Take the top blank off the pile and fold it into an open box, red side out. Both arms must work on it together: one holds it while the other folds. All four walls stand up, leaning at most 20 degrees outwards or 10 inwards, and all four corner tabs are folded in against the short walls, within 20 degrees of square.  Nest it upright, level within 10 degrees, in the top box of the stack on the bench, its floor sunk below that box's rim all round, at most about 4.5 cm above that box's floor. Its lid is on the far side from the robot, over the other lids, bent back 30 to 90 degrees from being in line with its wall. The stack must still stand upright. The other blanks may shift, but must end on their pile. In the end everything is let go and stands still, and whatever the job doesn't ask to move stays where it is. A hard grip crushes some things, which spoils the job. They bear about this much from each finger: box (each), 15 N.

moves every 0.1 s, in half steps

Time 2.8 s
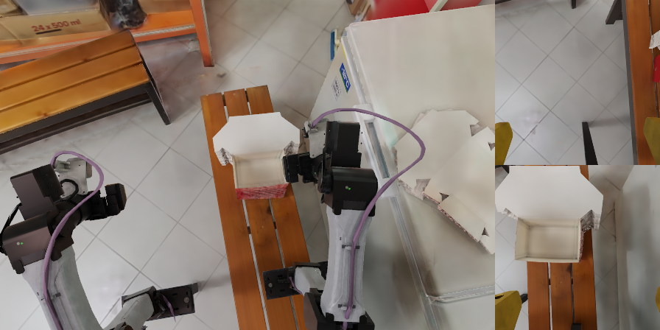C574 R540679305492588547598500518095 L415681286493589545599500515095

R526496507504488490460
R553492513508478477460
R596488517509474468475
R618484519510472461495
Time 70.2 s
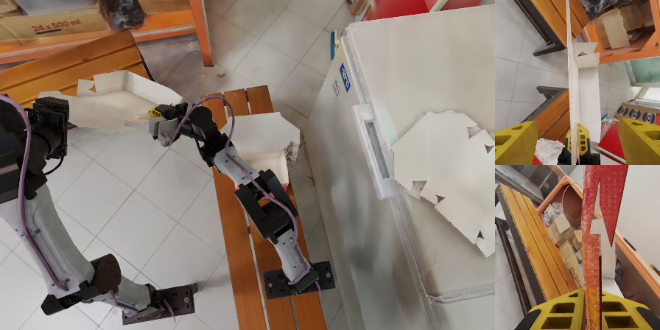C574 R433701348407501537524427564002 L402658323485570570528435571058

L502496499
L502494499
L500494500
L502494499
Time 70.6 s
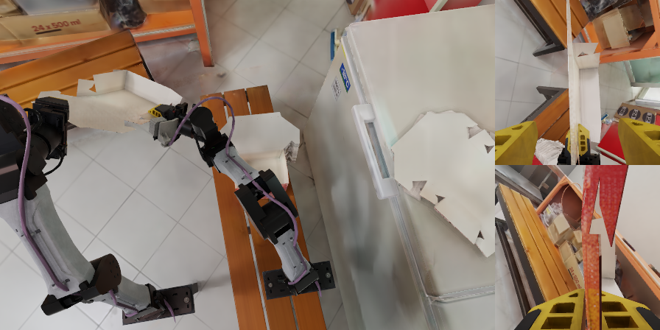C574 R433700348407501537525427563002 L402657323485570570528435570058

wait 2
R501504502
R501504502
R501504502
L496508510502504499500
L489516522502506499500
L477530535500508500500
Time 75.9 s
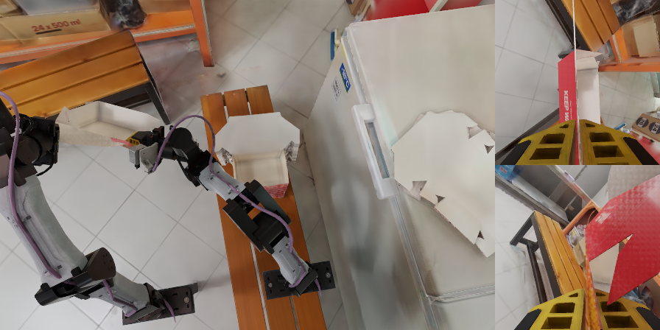C574 R418702326402501518512429570002 L390669320480579558520446582002

R478478444496492500500 L458466439504474509500
R478480444496492500500 L459470441502474510500
R478480444496492500500 L460470443503476512500
R478480446496492500500 L458472444504476511500
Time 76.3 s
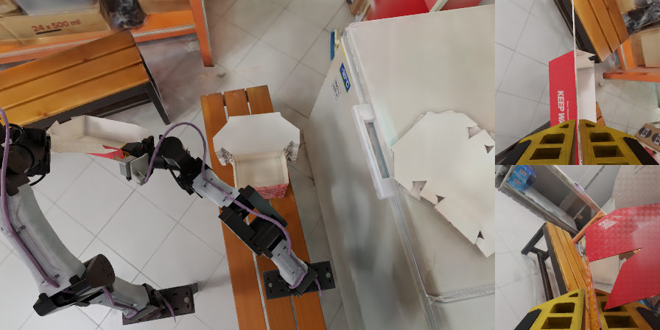C574 R412701316401501510506430571002 L386669313476581553515449585002

R480480450496494500500 L459474441504476511500
R485478457497496499500 L462472449504478511500
R488478466497498499500 L465472456504480511500
R496478480 L471472464506484510500
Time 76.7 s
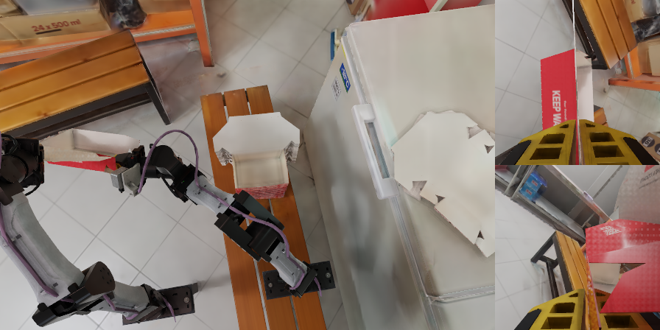C574 R408701308400501503502431572002 L383670307473582550510451586002

R500482489497502499500 L475472469506484510500
R504482499 L477468475509486511500
R509482505497506499500 L481466480509488511500
R509482507497508499500 L480466482509488511500
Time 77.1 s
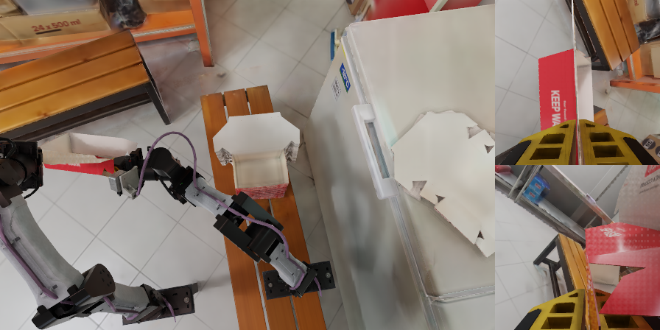C574 R407701306400501502501431572002 L382671306472583549509451587002

R509482507497508499500 L481466484509488511500
R509482507497508499500 L481466484509488511500
R510484509497508499500 L481468484509488511500
R508488510497508499500 L482474488506490510500
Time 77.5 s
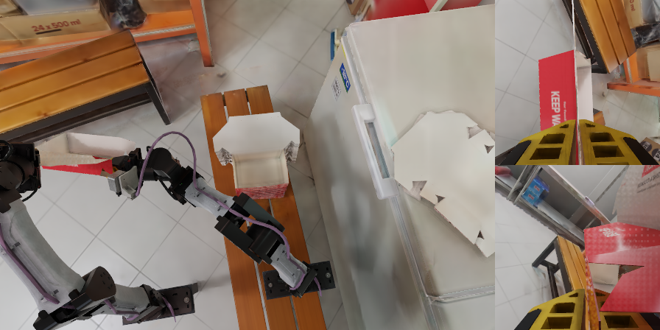C574 R407698305400499501501430572002 L382668304470581551507449586002

R507500512497508497500 L483484496504494509500
R505510513496506495500 L481496501500494506500
R505516513496506495500 L480500504499496507500
R503512507499504496500 L484502504500496504500
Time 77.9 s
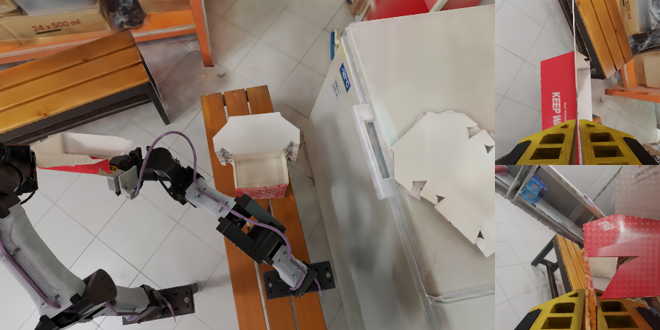C574 R407698306400500503502431572002 L380666302465579550506448585002

R501508504 L492504507
R501506502 L504506509
R500504500 L511510511500506494500
R499504498 L513510510500506494500
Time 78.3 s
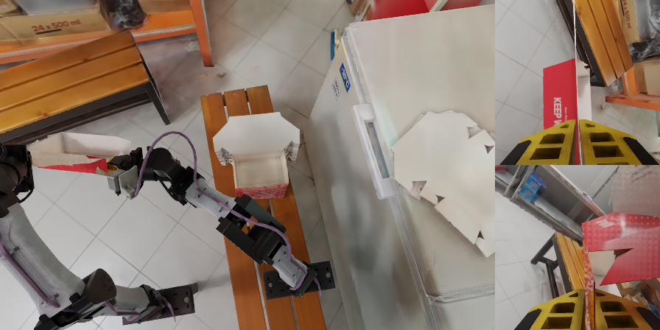C574 R407698306400501505503431573002 L378666303462578550506449586002

L514508507500506494500
L513504506500506496500
L510502503500504496500
L509502501
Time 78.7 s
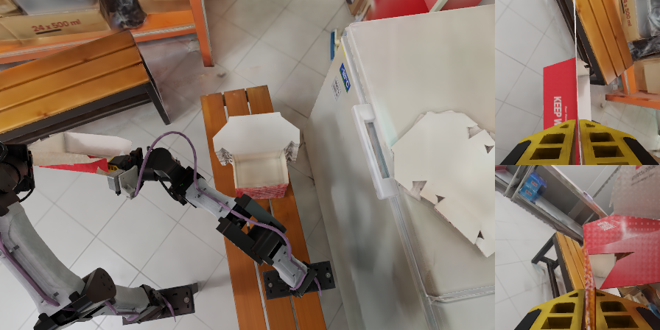C574 R407698306400501505502431573002 L378666303463579550506448585002

L506502500
L506502500
L506502498
L504502499
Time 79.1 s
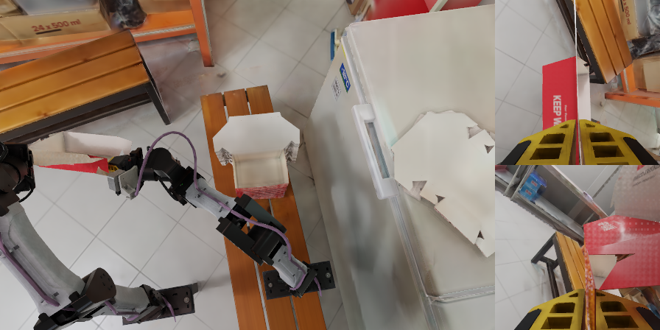C574 R407698306400501505502431572002 L379666303464579550506448585002

L504502499
hold
hold
hold
hold
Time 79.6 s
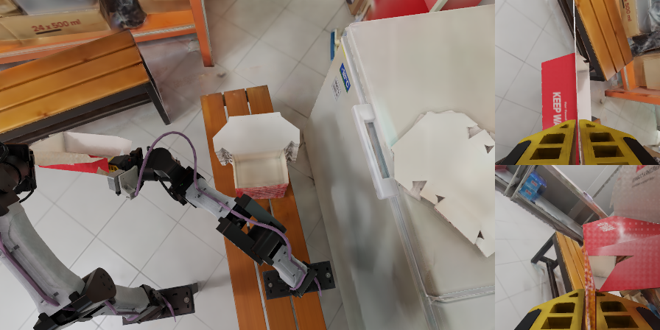C574 R407698306400501505502431572002 L379667303466579551506448585002

R500500500500500500540
R500500500500500500540
R500500500500500500530
R500500500500500500509 L496496500
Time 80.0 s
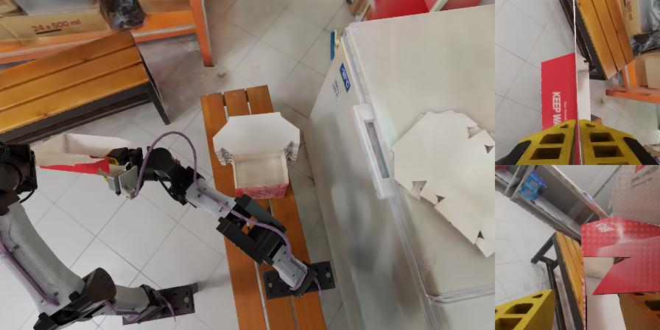C574 R407698306400501505502431572047 L380667303466580550506449586002

R500500500500500500505 L496496500
L496496500
L496496500
L496496500
L496496501
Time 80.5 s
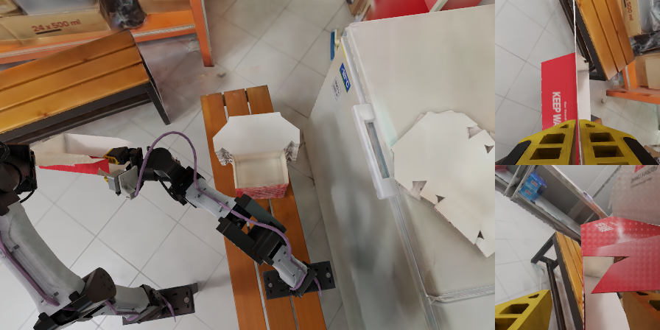C574 R407698306400501505502431572050 L379667303466580550506449586002

L496496501
L498496501
R500500500 L498496501
R510498498501498502500 L498496501
R521496498503498503500
R549498499
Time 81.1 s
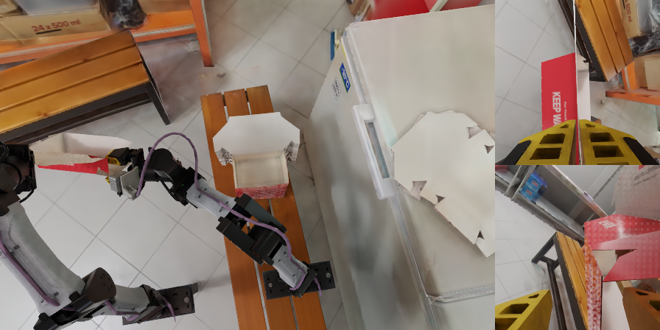C574 R408699306400501504502431572050 L379666303465579550506449586002

R572494503505500502500
R588484505508502503500
R591478506509502505500
R571484504508502503500
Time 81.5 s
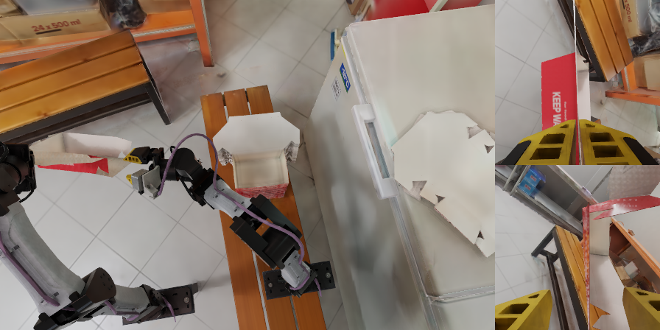C574 R422701308400502507504430572050 L379666303465579550506448585002

R548494502505502502500
R523496499
R511498496
R505492496
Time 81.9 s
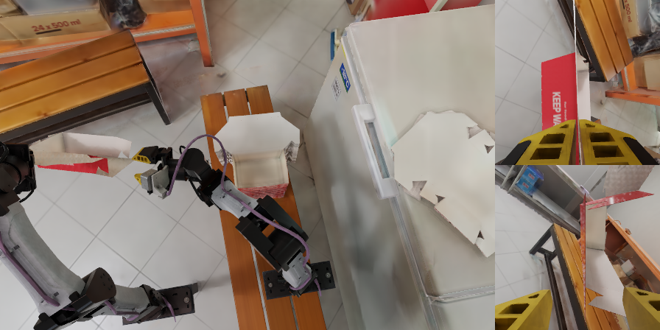C574 R426701308400502508504430571050 L379666303465579550506448585002

R506492498
R506492498
R506492498
R504492499
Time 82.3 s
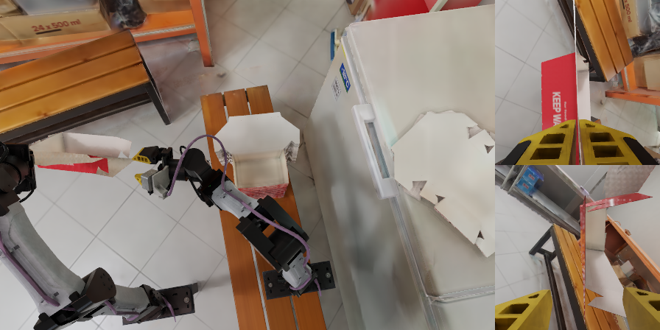C574 R427701308400502508504429571050 L379666303465579550506448585002

R502494499
hold
hold
hold
R495502493493510488500
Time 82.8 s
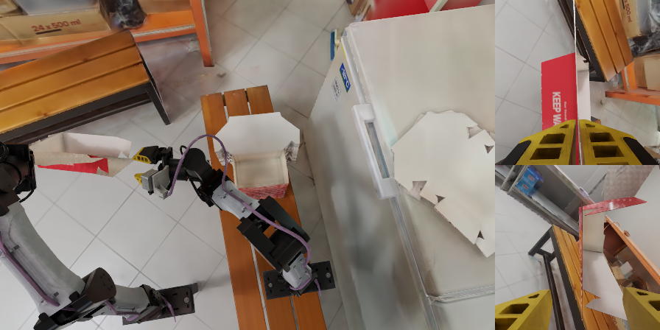C574 R427700308400502508504429570050 L379666303465579550506448585002

R490502485487520477500
R481474458485526474500
R470454432487526473500
R454442428493518481500
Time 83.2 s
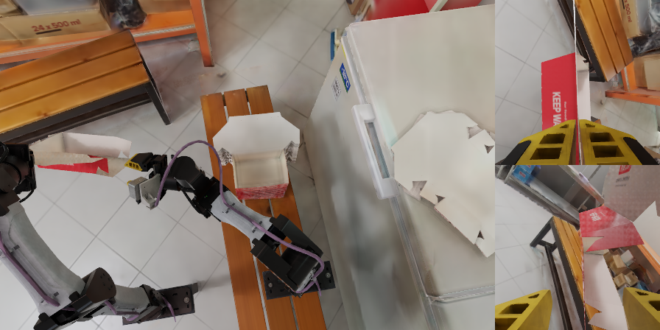C574 R424692299402509515504431572050 L379666303465579550506448585002

R445438445498512490500
R437464482500508496500
R432494504501506497500
R448528525499504498500
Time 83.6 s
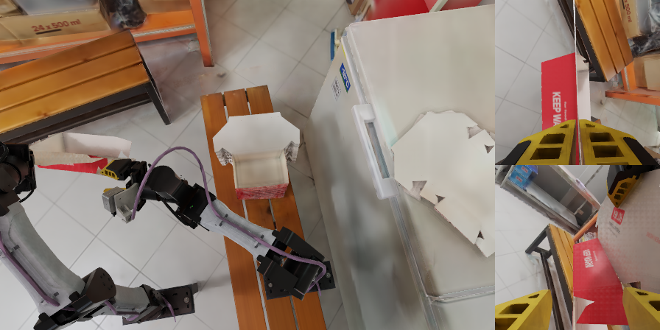C574 R416681293401507516506429570050 L379666303465579550506448585002

R461562537498502494500
R473574545497502493500
R478566552
R470552555499502498500
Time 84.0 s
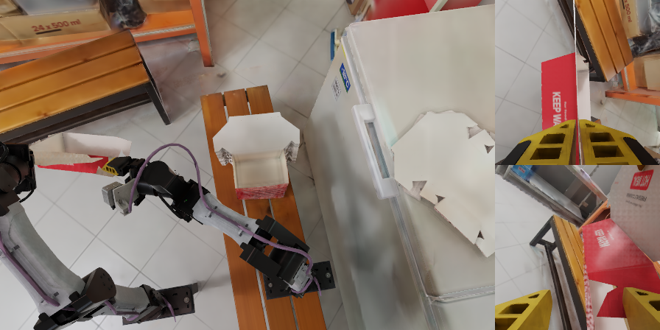C574 R413692299402512517504430572050 L379666303465579550506448585002

R461544553500502500500
R456528535
R458520524
R467512513
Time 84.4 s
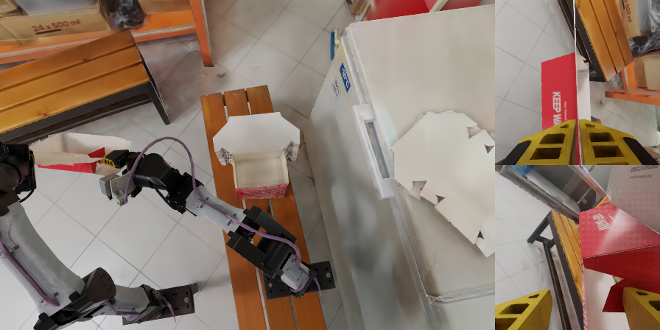C574 R408696305402512518505431572050 L379666303465579550506448585002

R469508508
R488508503501496502500
R503510501501496504500
R530512501503490507500
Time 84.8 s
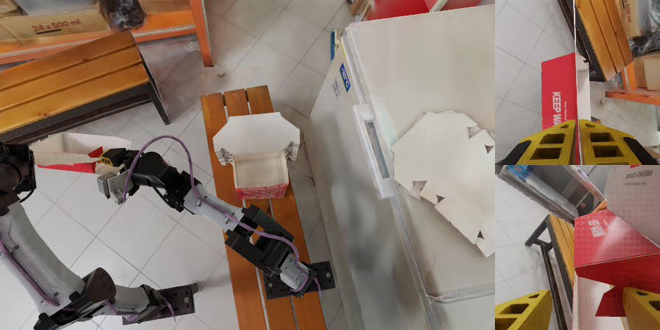C574 R408695305402510516505430571050 L379666303465579550506448585002

R558514500504488509500
R581518513503486514500
R590510520505484517500
R566506519504490516500
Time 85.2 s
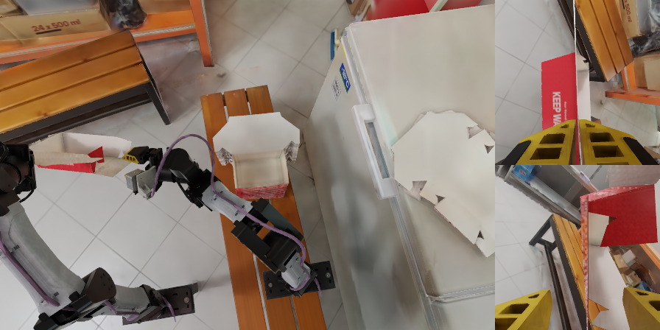C574 R422702310401508514504430572050 L379666303465579550506448585002

R543514515500494506500
R513504501500496504500
R499498492499496503500
R496500491
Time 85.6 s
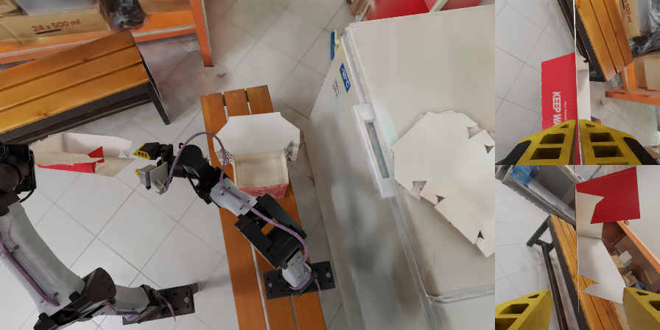C574 R426703312401506513506430571050 L379666303465579550506448585002

R495502493
R495502493
R496500495
R496502495
R496502495
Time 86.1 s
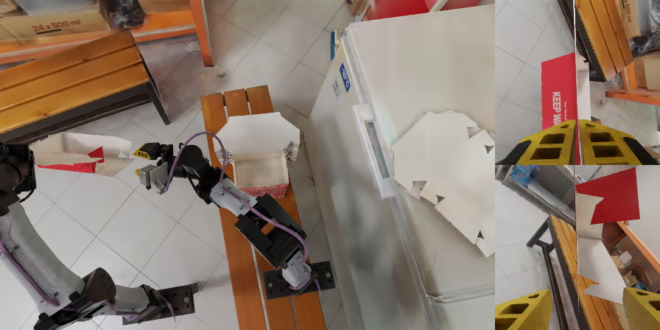C574 R426703312401505513506430571050 L379666303465579550506448585002

R496502495
R496502495
R497502497
hold
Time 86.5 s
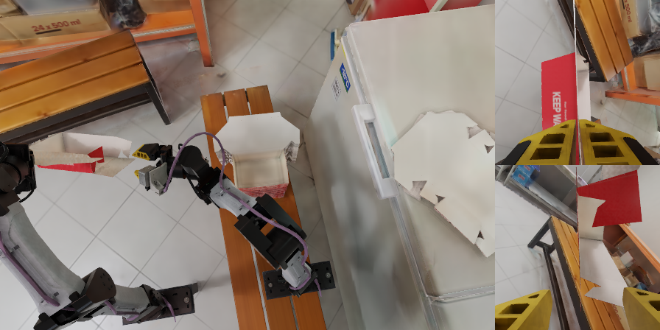C574 R426703311401505512505431572050 L379666303465579550506448585002

hold
hold
R503512514502494506500
R508522525506488509500
R506558552503492507500
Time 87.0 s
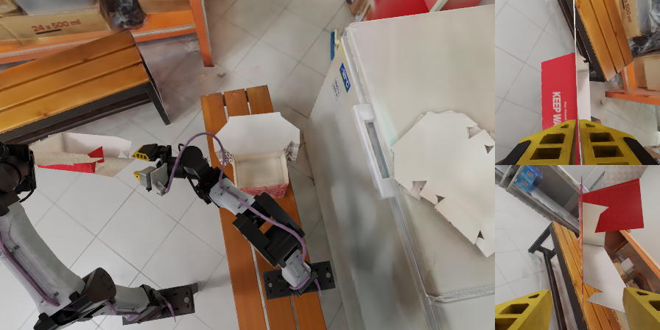C574 R425704311400502508504430571050 L379666303465579550506448585002

R504588578496498501500
R480576573495504498500
R459548553495504498500
R455502516
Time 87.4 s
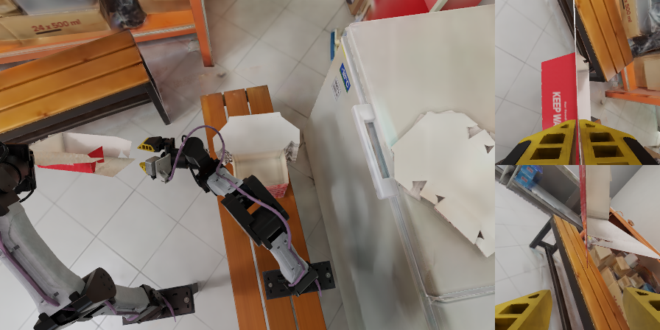C574 R423715321400503509505431573050 L379666303465579550506448585002

R457480489
R461480473496504495500
R463474472496506495500
R459458484499508498500
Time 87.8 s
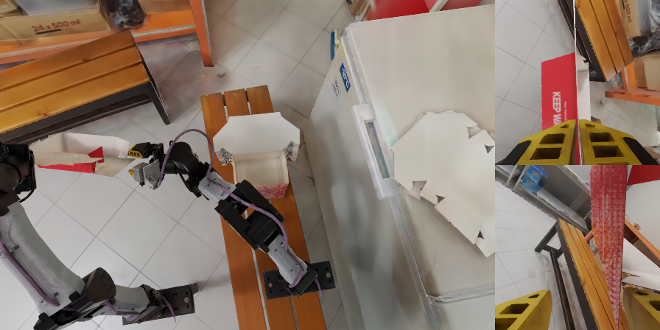C574 R416714315400504506501433574050 L379666303465579550506448585002

R454448493503508501500
R457454505503508503500
R465468510503506501500
R477484513500506500500
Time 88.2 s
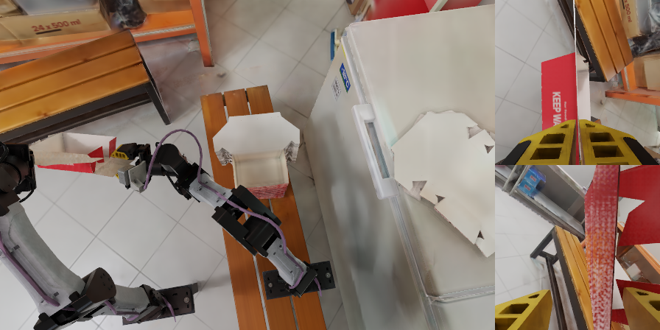C574 R409706312400501506503430572050 L379666303465579550506448585002

R487496516499506498500
R503504512499506496500
R513508506496506495500
R518502497494512491500
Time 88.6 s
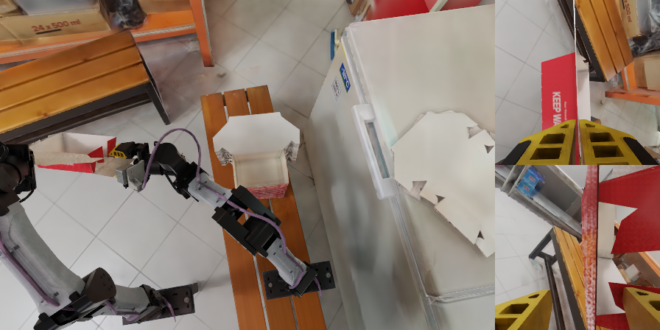C574 R409707312400502506503431572050 L379666303465579550506448585002

R523494488494516485500
R512462476497518486500
R497440465500516489500
R480448471504512494500
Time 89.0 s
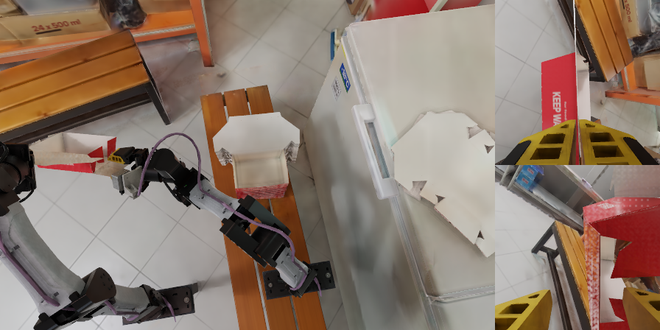C574 R410702308401506510503432574050 L379666303465579550506448585002

R472470483502508495500
R472494505502508495500
R474500517502508495500
R482508518502508495500
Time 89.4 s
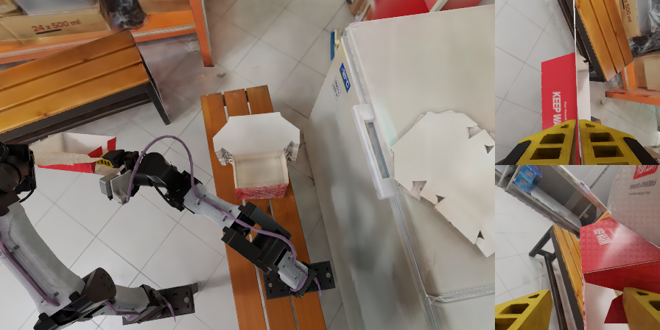C574 R406694304401505511504431572050 L379666303465579550506448585002

R483520518500506496500
R494524513500504496530
R504520511501502497530
R523506508504494505516
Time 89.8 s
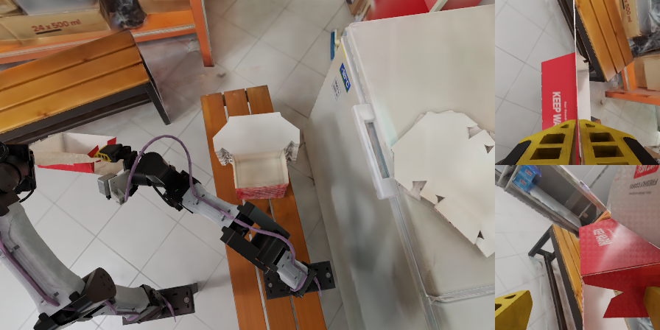C574 R406695304401505511504431572079 L379666303465579550506448585002

R542498507504488511500
R551494518505476522500
R557480540506470532500
R550488560506474532500 L502498506501508502500
